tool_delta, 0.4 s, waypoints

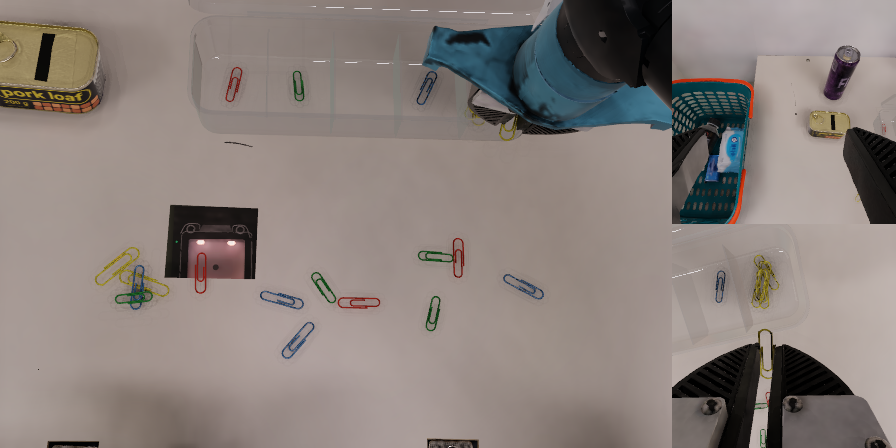R 176 601 306, -1 97 24, 98 6 -21, 8. L -303 360 203, -1 60 80, 100 -2 3, 94. Camera 699, 7 94 34, 100 -7 0

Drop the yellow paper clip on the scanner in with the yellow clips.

R530496508502507495496 L500500500500500500500
